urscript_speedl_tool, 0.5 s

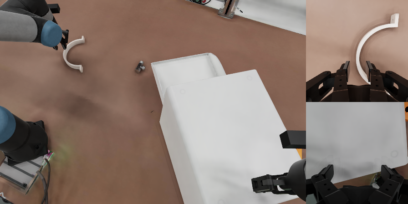R 275 510 33, 1 100 -3, 100 -1 -2, 85. L -417 757 639, 0 100 0, 100 0 8, 30. Camera 832, 0 90 43, 100 0 0

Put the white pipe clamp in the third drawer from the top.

speedl(in_tool([0.000, 0.000, 0.000, 0.00, 0.00, 0.00]), a=5) # right
rq_move(0) # right
speedl(in_tool([0.000, 0.002, 0.023, -0.01, 0.00, 0.00]), a=5) # left
rq_move(166) # left
